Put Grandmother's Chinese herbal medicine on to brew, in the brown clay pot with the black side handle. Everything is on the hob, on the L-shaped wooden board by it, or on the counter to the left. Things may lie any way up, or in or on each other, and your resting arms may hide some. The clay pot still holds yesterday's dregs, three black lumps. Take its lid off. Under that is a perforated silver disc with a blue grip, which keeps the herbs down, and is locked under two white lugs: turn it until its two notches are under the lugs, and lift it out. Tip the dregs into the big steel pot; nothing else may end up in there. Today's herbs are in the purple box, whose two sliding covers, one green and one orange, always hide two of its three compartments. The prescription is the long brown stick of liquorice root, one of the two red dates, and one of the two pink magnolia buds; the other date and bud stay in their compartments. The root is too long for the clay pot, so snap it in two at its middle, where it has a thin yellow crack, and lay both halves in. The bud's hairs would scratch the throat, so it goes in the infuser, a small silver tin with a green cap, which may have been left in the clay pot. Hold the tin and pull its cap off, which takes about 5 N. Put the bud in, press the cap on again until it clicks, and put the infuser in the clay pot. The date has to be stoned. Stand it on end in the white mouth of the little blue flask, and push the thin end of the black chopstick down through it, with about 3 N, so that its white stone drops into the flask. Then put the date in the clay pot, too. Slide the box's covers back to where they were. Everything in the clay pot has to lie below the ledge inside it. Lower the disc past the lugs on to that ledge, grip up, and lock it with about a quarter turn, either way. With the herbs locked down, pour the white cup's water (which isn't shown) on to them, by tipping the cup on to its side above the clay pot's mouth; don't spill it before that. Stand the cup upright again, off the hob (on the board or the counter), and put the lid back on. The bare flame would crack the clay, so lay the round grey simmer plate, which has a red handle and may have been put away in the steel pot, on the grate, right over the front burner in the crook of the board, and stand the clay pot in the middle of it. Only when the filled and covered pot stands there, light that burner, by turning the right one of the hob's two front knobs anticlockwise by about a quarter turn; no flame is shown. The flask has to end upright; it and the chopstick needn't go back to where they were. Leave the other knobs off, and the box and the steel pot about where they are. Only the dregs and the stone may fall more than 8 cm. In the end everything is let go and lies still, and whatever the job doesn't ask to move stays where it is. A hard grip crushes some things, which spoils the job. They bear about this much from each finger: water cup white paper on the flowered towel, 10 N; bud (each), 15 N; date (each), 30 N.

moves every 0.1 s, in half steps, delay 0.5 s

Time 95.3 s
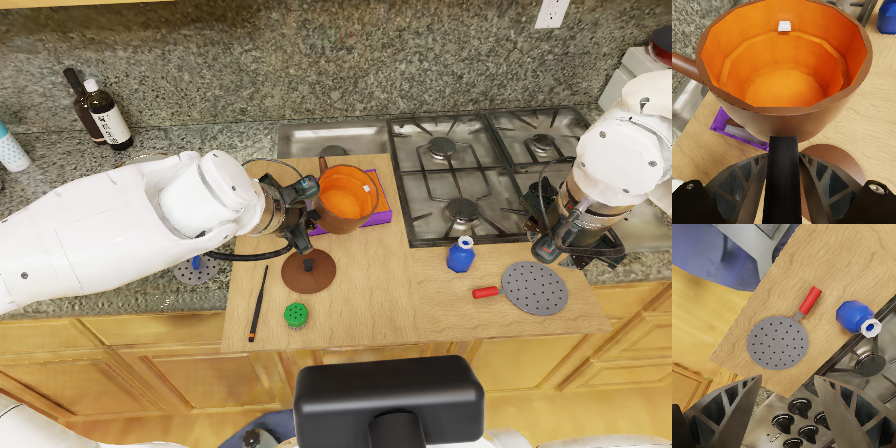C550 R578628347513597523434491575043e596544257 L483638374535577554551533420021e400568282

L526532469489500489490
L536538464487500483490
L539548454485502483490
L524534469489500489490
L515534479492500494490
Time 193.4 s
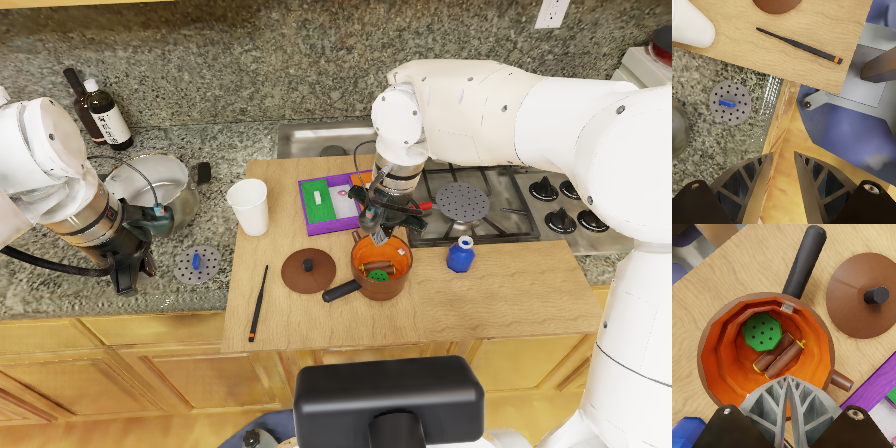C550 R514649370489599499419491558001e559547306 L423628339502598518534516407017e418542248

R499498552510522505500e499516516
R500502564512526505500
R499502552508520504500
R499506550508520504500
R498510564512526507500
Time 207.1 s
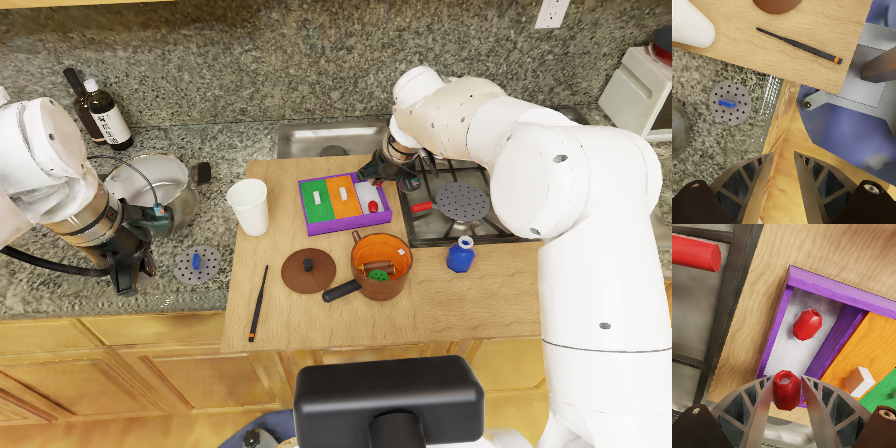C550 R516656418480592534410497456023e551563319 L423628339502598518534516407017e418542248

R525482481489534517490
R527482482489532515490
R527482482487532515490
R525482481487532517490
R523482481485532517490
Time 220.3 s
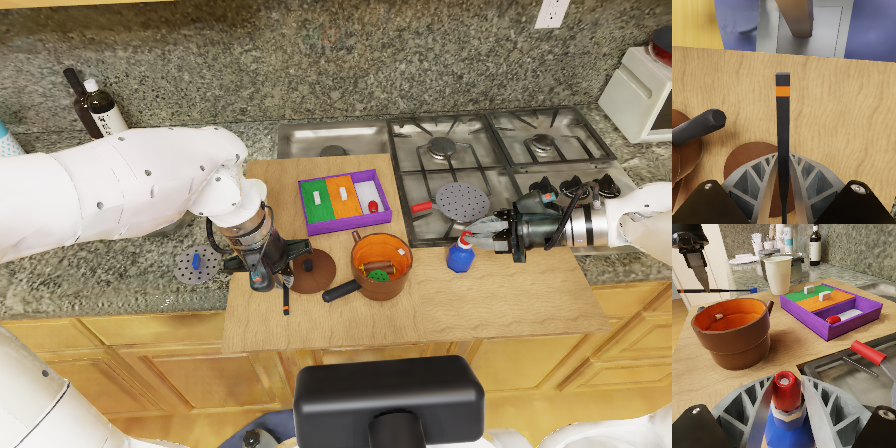C550 R555652374411539523529509595023e612578293 L474654351522598500404521480007e425547288

L561462518479478477494
L561462520479478479494
L557462517479478479494
L559464518479478479494e492528526
L559466516479478481494e492528526
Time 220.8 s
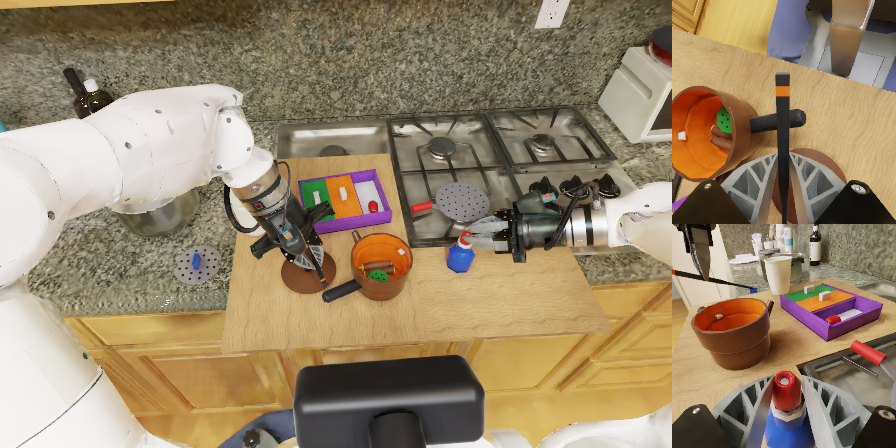C550 R555652374411539523529509595023e612578293 L487645355538592489415531458007e430549294

L563466516479478479494
L563468516479478479494
L565474516479480479494
L565476516479480479494
L567478518479478479494
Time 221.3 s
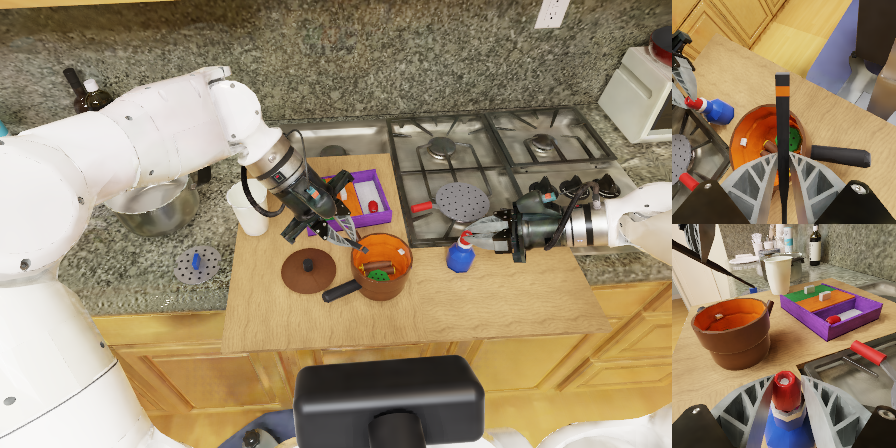C550 R555652374411539523529509595023e612578293 L503635359558579483433535435008e431554301

L567478516479478479494
L567478516477478479494
L565478514477478479494
L565478514479480479494
L567476512479480479494
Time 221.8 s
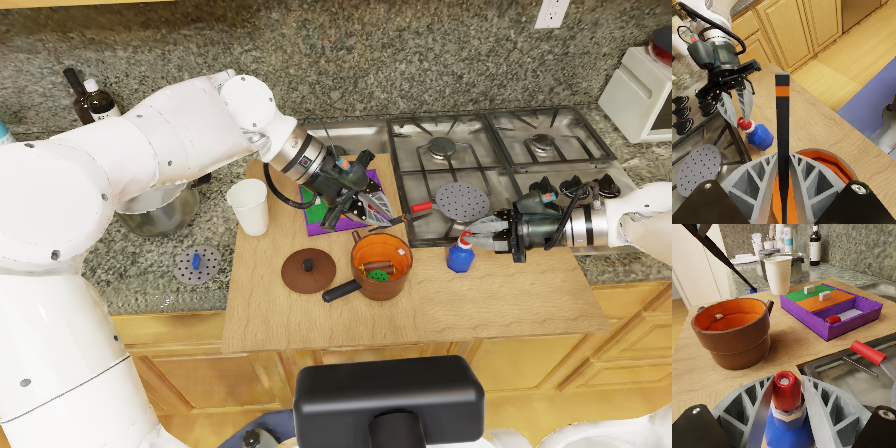C550 R555652374411539523529509595023e612578293 L521626364578561483457532415008e432560307

L567478514477478481494
L567478512477480481494
L564480510479482481494
L556484509483484483494e501520512
L542488506487486487494e499518510
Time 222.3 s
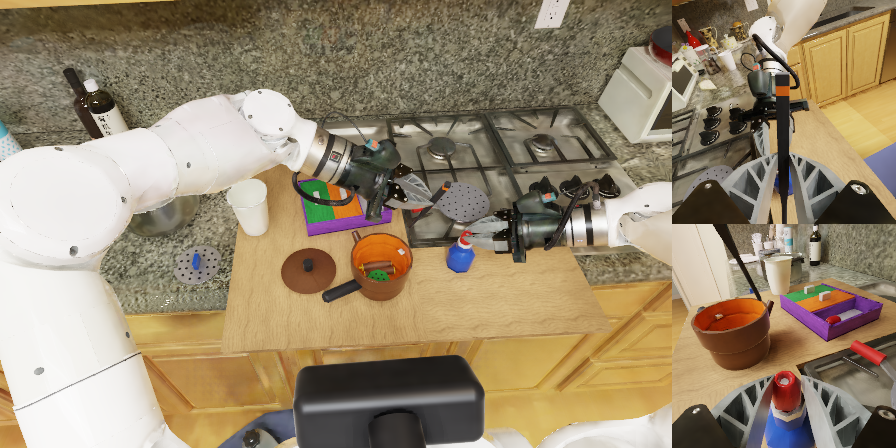C550 R555652374411539523529509595023e612578293 L538619369591541491481520404008e433564310

L532498504489490487494
L526508504491492489494
L522516501490494493494
L516508499494498496494
L506508498
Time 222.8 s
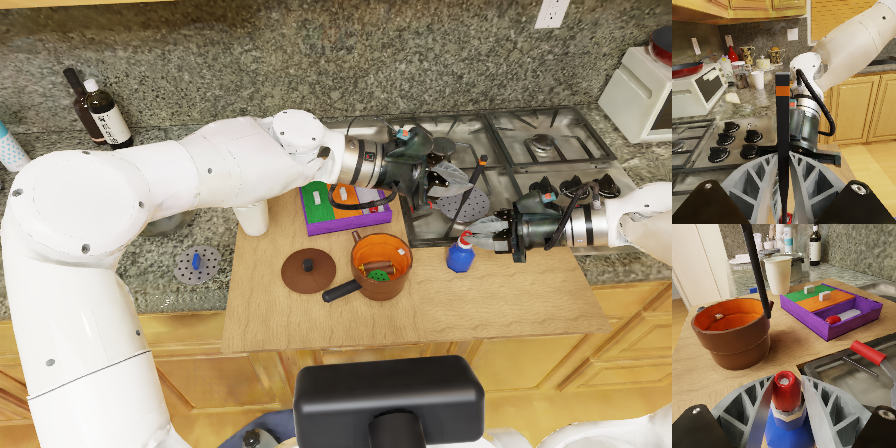C550 R555652374411539523529509595023e612578293 L552615372596527501499507400008e435567313

L502512500
L500516500
L500520500
L500520500
L500516500
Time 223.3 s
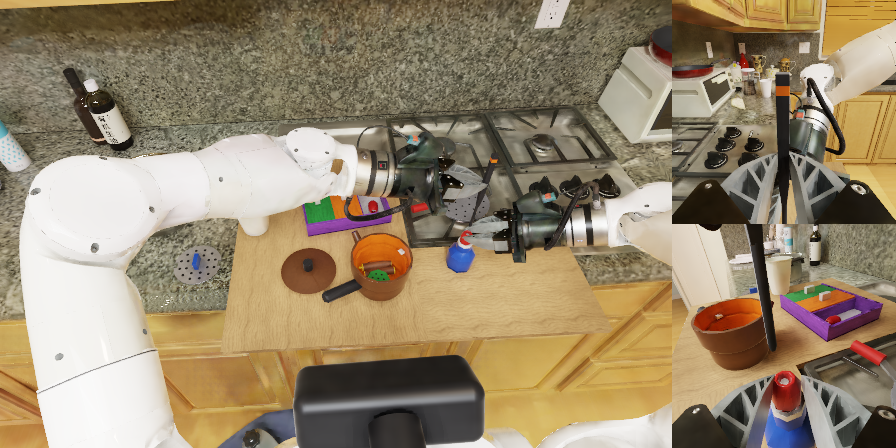C550 R555652374411539523529509595023e612578293 L557616373598521504505500400008e436570315

L498510502
L498506502
L500504502
hold
L500504500
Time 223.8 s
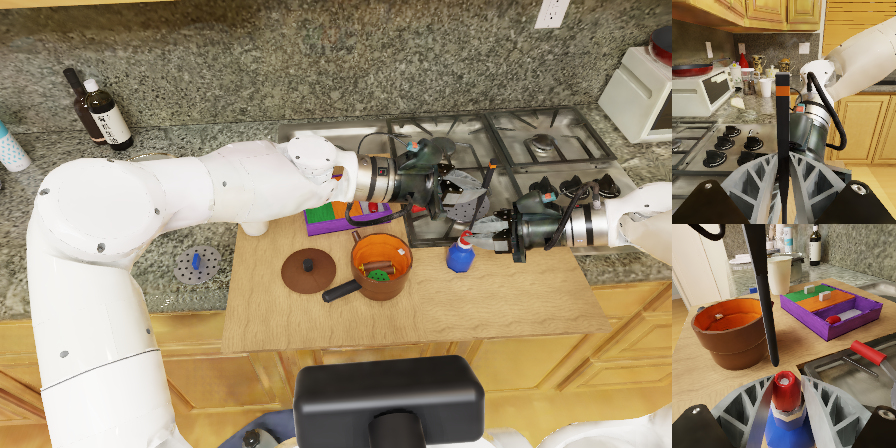C550 R555652374411539523529509595023e612578293 L557619373598520504505500400008e436572316

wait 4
L498506504
L498510506
L498508504
hold
hold
hold
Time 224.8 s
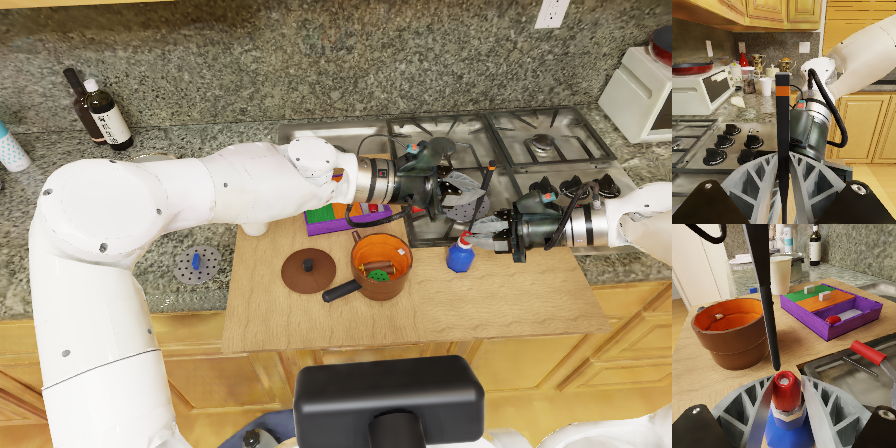C550 R555652374411539523529509595023e612578293 L557620374598521505505500400008e436572316

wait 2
L502504500
L506510500
L504516498
L500516500
L500512500
L500514500
L500518500
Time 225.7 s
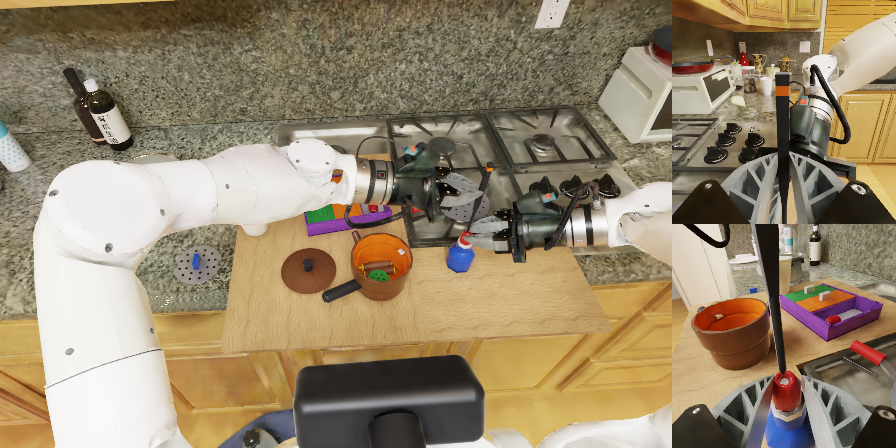C550 R555652374411539523529509595023e612578293 L557622374598521504505500400008e437573317

L498516500
L500514502
L500514502
L500512502
L500512502
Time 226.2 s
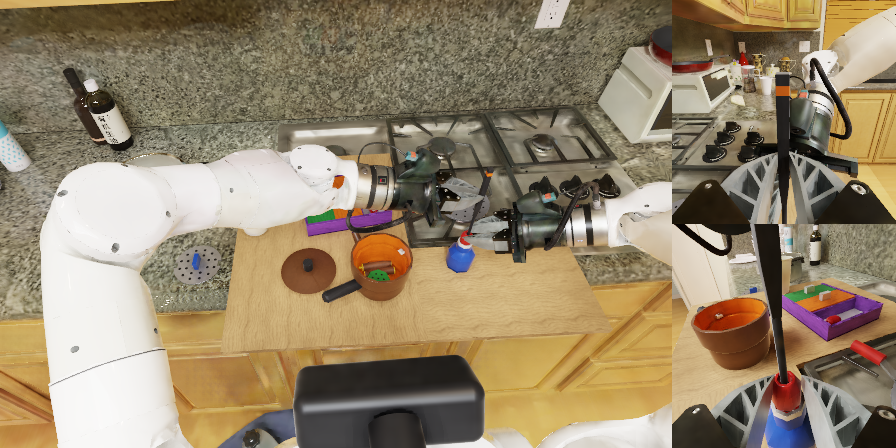C550 R555652374411540523529509595023e612578293 L558624374598520504505500400008e437575318

L500514500
L500512500
L500512500
L500514500
L500512502
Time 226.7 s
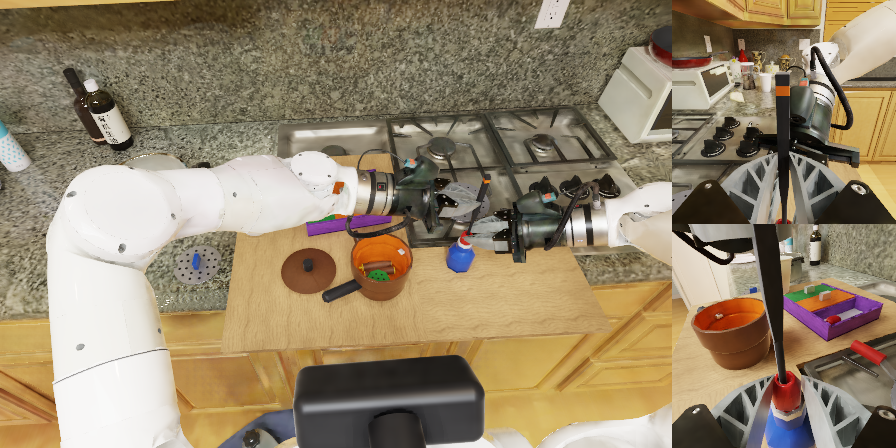C550 R555652374411540523529509595023e612578293 L558628374598521504504500400008e438576318

L500506502
hold
hold
hold
L500484500
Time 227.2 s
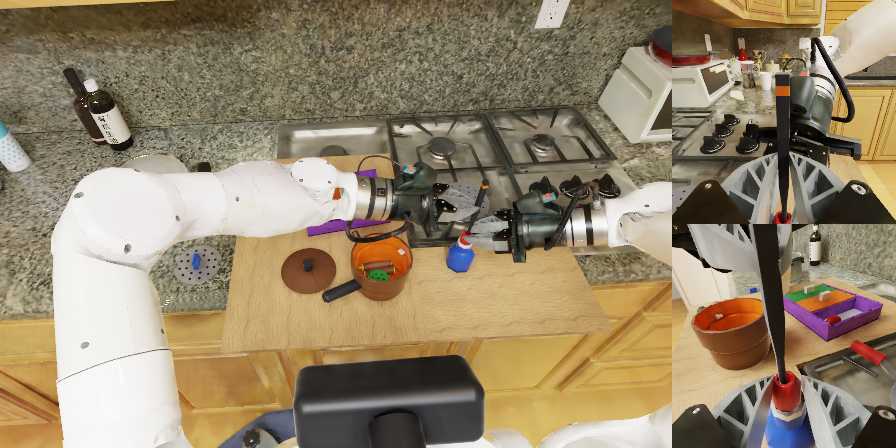C550 R555652374411539523529509595023e612578293 L558631374598521504504500400008e438578319

L500468500
L500454500
L502450500
L502452500
L502452498
L473460488503504510494
L447468481507508518494
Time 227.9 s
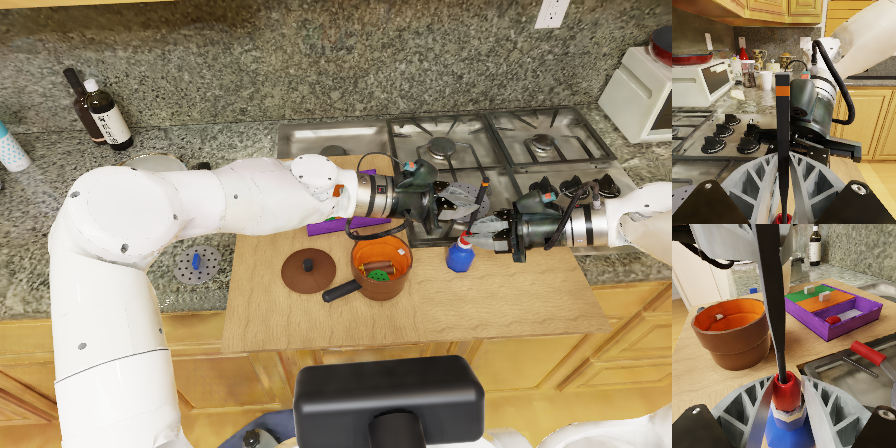C550 R555652374411539523529509595023e612578293 L557628374598521505505499400008e438576318

L435472484511508521494
L433480482509508521494
L433480480509508523494
L435482482509508523494
L435484480509508521494e472476466
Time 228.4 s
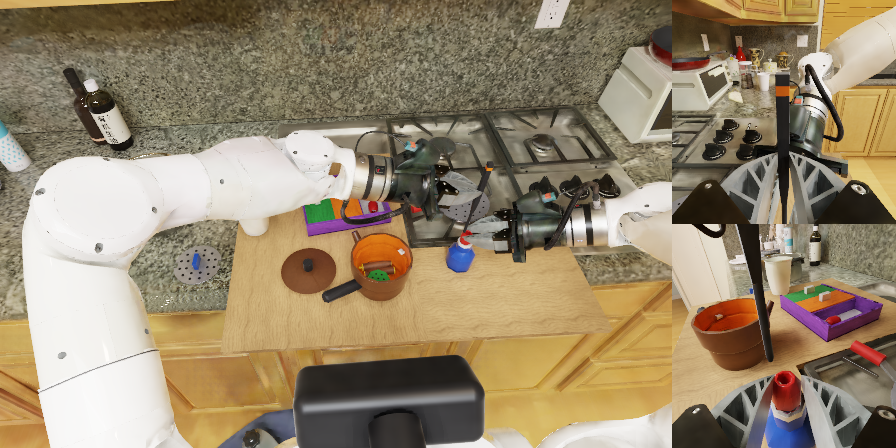C550 R555652374411539523529509595023e612578293 L554619372597526503503501400008e435570314

L431490480509508521494e472480466
L435488480509508519494
L435492480509508521494
L431498480509508523494
L431496480509508523494
